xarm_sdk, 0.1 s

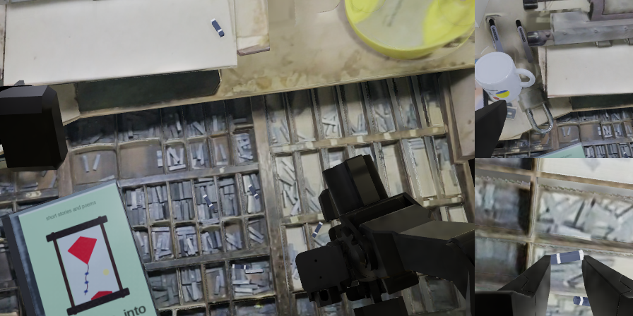R 260 -152 -105, 10 1 -100, 97 20 10, 19. L 350 224 277, 76 -2 -65, -1 -100 2, 86. Camera 98 12 797, 33 -2 -94, -5 -100 0
right.set_servo_cartesian([259.9, -152.4, -104.6, 174.5, 0.4, 101.6])
right.set_gripper_position(190)
left.set_servo_cartesian([349.5, 224.2, 276.7, 178.2, -49.7, 0.8])
left.set_gripper_position(850)

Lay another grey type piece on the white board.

right.set_servo_cartesian([259.0, -152.2, -90.8, 174.4, 0.4, 101.6])
right.set_gripper_position(145)
left.set_servo_cartesian([349.6, 224.2, 276.8, 178.2, -49.7, 0.8])
